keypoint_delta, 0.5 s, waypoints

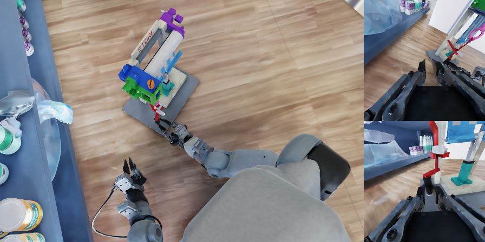R -90 1335 379, -75 25 61, 63 2 77, 19. L -190 1236 206, -28 46 85, 82 -35 46, 17. Camera 1433, 0 96 27, 100 0 0

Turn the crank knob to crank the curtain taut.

R493499559526500533505498501 L500500500497501498504498502
